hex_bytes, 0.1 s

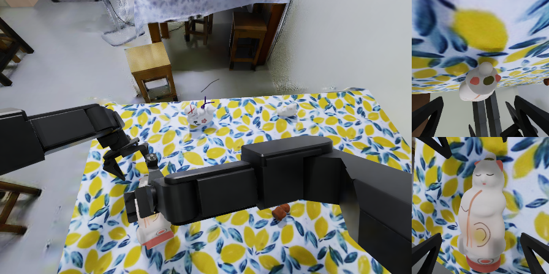R -141 519 99, -41 91 6, 85 36 37, 100. L -217 553 200, 39 70 -60, 89 -12 45, 87. Base. Camera 622, 0 86 50, 100 0 0

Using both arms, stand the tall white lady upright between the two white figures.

7F37DD8118127F77FF000800800800800800800221800800800
